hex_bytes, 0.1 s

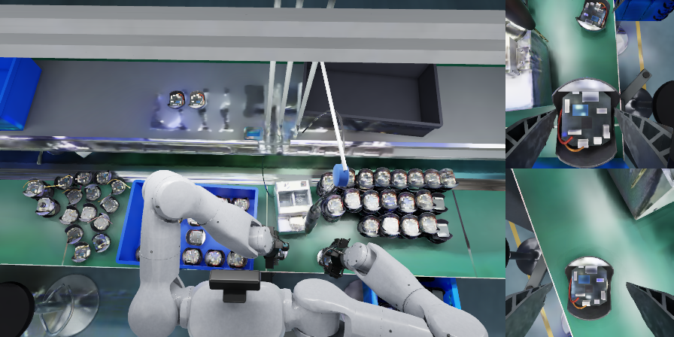R 277 1189 75, -25 96 10, 38 0 92, 79. L 75 1137 98, 35 94 -2, -4 -1 -100, 64. Camera 1254, -1 94 35, 100 1 0

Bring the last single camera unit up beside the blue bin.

8008008008008008000777C27C76F67DA7EB815648
